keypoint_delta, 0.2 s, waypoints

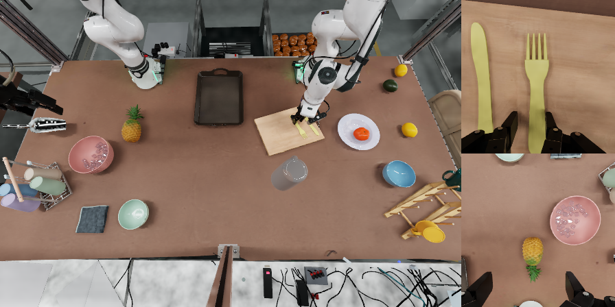R -584 475 305, 0 99 11, -100 0 -3, 89. L 364 894 503, 1 100 0, -91 1 -41, 38. Camera 930, -2 94 33, 100 2 0

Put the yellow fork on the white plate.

L498517491502501502493501501
